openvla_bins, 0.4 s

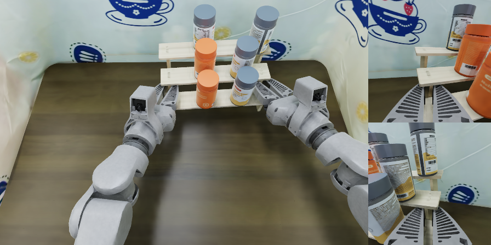R 210 -121 661, -33 -62 71, 94 -25 22, 20. L -39 -106 660, 25 -65 71, 97 14 -21, 19. Camera 663, -2 -44 -90

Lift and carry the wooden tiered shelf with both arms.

167 122 130 129 134 139 27 166 111 135 128 133 140 24
